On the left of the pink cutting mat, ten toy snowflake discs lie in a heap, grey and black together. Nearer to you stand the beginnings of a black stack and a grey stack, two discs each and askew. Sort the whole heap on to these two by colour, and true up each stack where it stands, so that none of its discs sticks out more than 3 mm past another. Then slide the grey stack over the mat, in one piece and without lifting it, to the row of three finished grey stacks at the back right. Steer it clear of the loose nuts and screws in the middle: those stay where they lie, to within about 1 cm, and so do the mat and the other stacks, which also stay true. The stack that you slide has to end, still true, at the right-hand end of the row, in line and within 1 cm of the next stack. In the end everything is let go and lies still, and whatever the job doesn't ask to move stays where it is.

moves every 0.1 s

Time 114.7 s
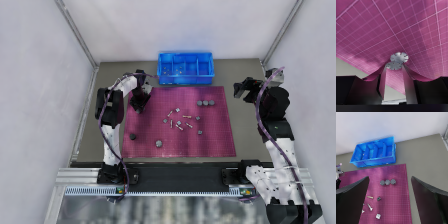C561 R573659368494518598596528501085 L445738385501600499587499451030

L500500500499500500494
L500500500499500500494
L500497500499500500504
L500493500
L500486500
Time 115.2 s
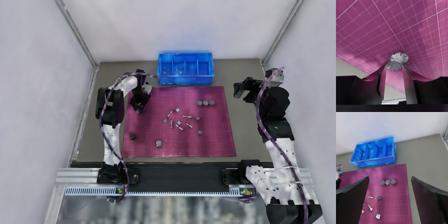C561 R573659368494518598596528501085 L445738384501600498587498451030

L500478500
L502471494501498499500
L504466488502495499500
L508467471502489499500
L512466457504483499500
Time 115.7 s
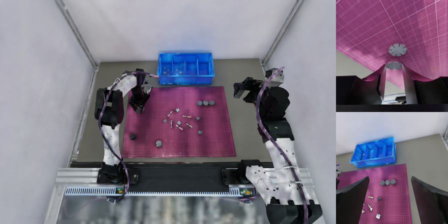C561 R573659368494518598596528501085 L444734380500600495590498456030

L515470449504480499500
L519476453506479498500
L518484465506481498500
L515490473506483498500
L512492487506487498500
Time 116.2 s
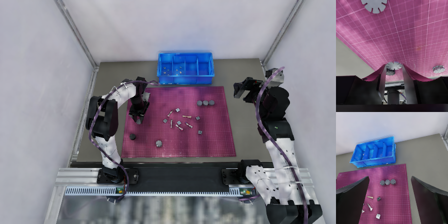C561 R573659368494518598596528501085 L448730362499600493597499474030

L510491496507492498500
L508490502507495498500
L507490503507497498500
L506489502506498498500
L505489502506499498500
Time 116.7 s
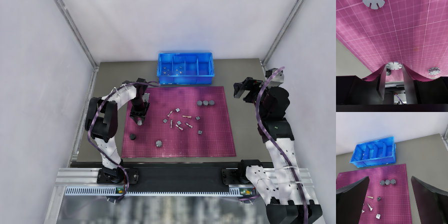C561 R573659368494518598596528501085 L449730361500600495598499479030

L504489502505500498500
L503493502504500499500
L501499501
L500503499
L499503499
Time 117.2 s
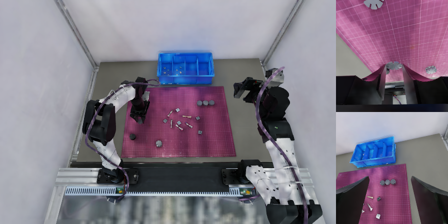C561 R573659368494518598596528501085 L450727362501600500598499480030

L499502500
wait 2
L507501491498500501500
L516500481
L526500468496501502500
L532498459496500502500
L536497455497499502500
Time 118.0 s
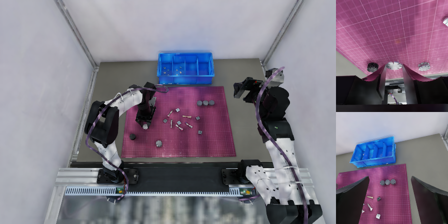C561 R573659368494518598596528501085 L459729353500600496597499476030

L537497451496497502500
L535501453496496502500
L532506456495496503500
L524511464496495502500
L520514471496495502500
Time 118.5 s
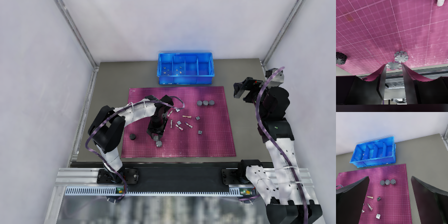C561 R573659368494518598596528501085 L473730336497600493597501474030

L512517482497495501500
L508518490498495501500
L503515496498496501500
L501512497498497501500
L500507498
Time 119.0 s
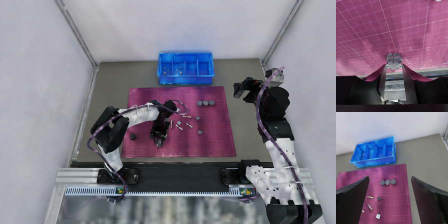C561 R573659368494518598596528501085 L476734334498600493597501478030

L500505497
L499505497
L498505496
L498504497
L498503497
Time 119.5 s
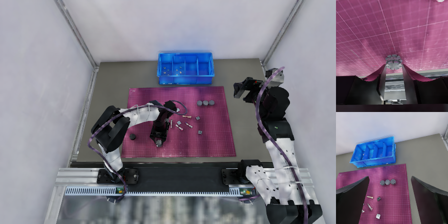C561 R573659368494518598596528501085 L476735333497600491598501478030

L499501499
hold
hold
hold
L499500500500500501514
L499500500500500500509
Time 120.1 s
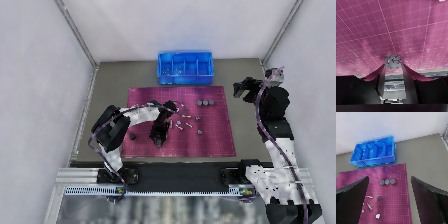C561 R573659368494518598596528501085 L476735333497600491598501478036

L499495500500500500506
L500490500
L500485500
L501479501
L498473514
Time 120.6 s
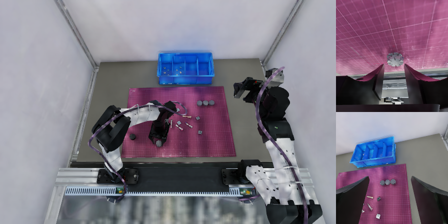C561 R573659368494518598596528501085 L475734332495599489598502478038

L494469526503501498500
L485471545505501497500
L475476557505502498500
L468483564505503499500
L466489567504505500500
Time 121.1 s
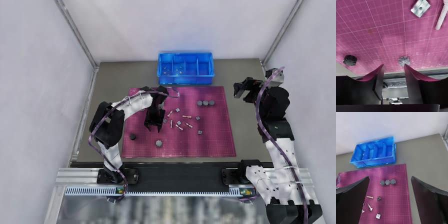C561 R573659368494518598596528501085 L469727350500600493598499483038

L465495566504507501500
L464497567504507501500
L464499567504507501500
L465500568505507501500
L467504561504507501500
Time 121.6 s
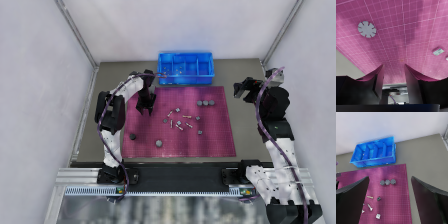C561 R573659368494518598596528501085 L457728375501600496598498481038

L470506553504507501500
L477508538503506501500
L483510527503505501500
L490505516503504502500
L494499512503504501500
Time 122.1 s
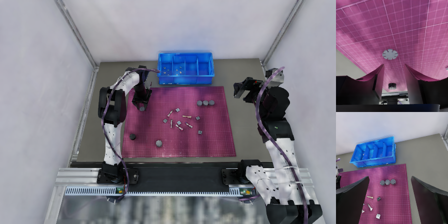C561 R573659368494518598596528501085 L450734385501600496598498478038

L496495511504503501500
L496493511504502501500
L496494510504502501500
L496494510504502501500
L497495509503501501500
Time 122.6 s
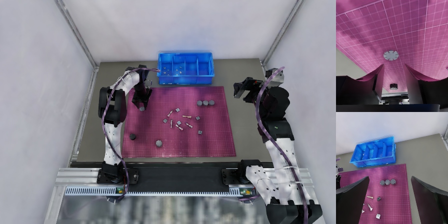C561 R573659368494518598596528501085 L450733387501600498597499476038

L497497506
L497498504
L498501500
hold
hold
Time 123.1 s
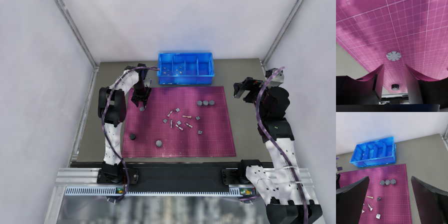C561 R573659368494518598596528501085 L449732388500600499597500476038

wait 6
L501505499
L500509500
L500512500
L500512500
L500512499
L500513498
L500512498
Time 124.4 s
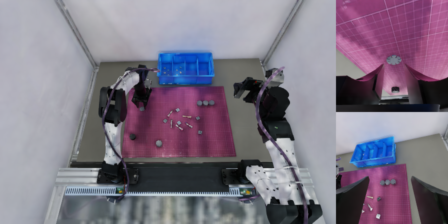C561 R573659368494518598596528501085 L449735389500600499597500476038

L500512498
L500511499
L500510499
L500509499
L500507498
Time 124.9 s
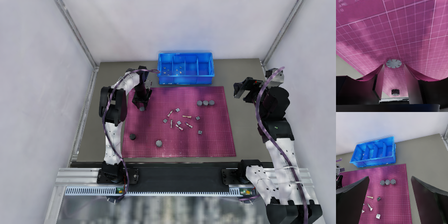C561 R573659368494518598596528501085 L449737389500600499597500476038

L500506498
L500505498
L500505497
L500505498
L500503499
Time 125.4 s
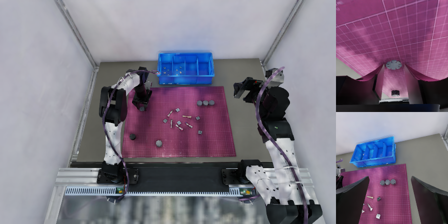C561 R573659368494518598596528501085 L449738388500600499597500476038

hold
hold
L500501500501500500486
L500501501501500500486
L500501501501500500489
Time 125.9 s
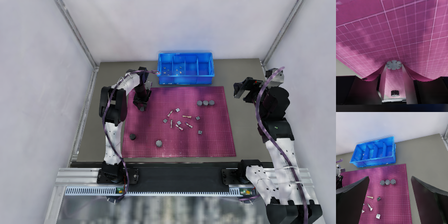C561 R573659368494518598596528501085 L449738388501600499597499476030

L499500501501500501494
L499501501501500501494
L499501500500500501495
L499497500500500501504
L499493501
L499486501
L499479501
L500471493
L502463486
L504462469
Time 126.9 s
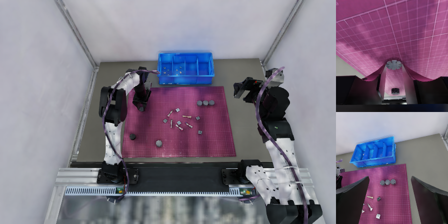C561 R573659368494518598596528501085 L449737386499600497597500476030

L507461453
L511466446503499499500
L514473451505499498500
L513481465506498498500
L511487473505497498500
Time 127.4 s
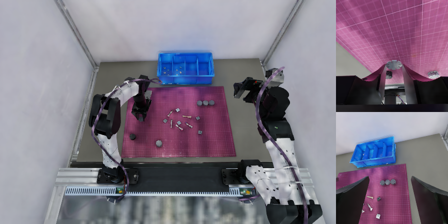C561 R573659368494518598596528501085 L451730366498600496597500476030

L508489488504497498500
L507489497504498498500
L505487503504499498500
L505487503504499499500
L504487501503499499500
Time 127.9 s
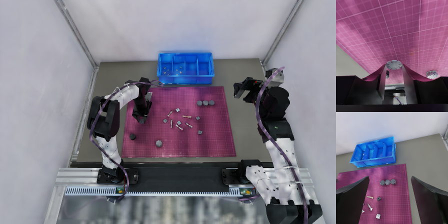C561 R573659368494518598596528501085 L452731363499600497597500478030

L504487501503499499500
L503487500
L502489500
L501493499
L500498499
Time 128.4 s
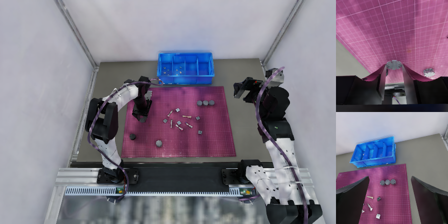C561 R573659368494518598596528501085 L453728364500600500598500478030

hold
hold
hold
L501500502
hold
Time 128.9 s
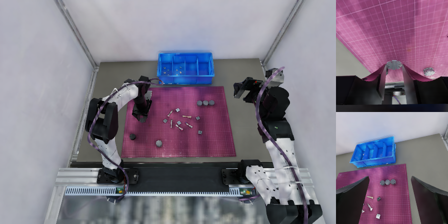C561 R573659368494518598596528501085 L453727364500600500598500478030

hold
L500502500
L500502500
L500502500
L508501490499514500500
L516501479499528501500
L526501464499540501500
L530500453499546501500
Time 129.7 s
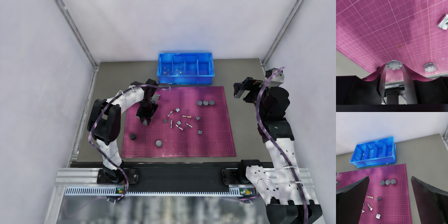C561 R573659368494518598596528501085 L459728357498600498590500455030

L531499448500548500500
L533498449502548499500
L531504453502547498500
L528509456501547499500
L521514466501546499500
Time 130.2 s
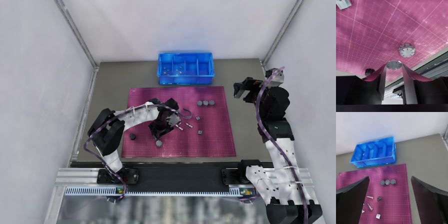C561 R573659368494518598596528501085 L473729337497600498548500412030

L517518474501546498500
L510518484501546498500
L506517492501547497500
L503511499502535497500
L501507502502522497500
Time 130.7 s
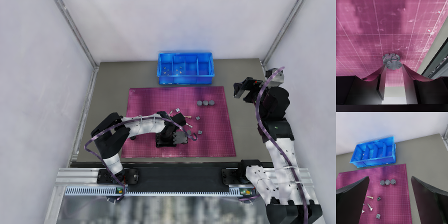C561 R573659368494518598596528501085 L477734330496600498499498400030

L501502503502512497500
L500501502501506497500
L499501501501504498500
L498500500500503498500
hold
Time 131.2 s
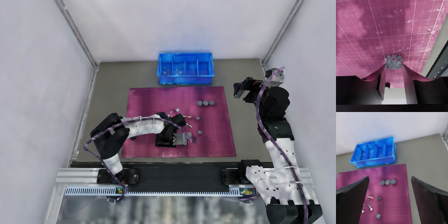C561 R573659368494518598596528501085 L477735331497600500492500400030

hold
hold
hold
hold
hold
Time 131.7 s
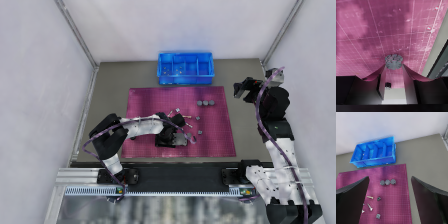C561 R573659368494518598596528501085 L477735331498600500490500400030

L500501499500499500521
L500501499500499500521
L500501499500499500517
L500500499
L501502500
L503505500
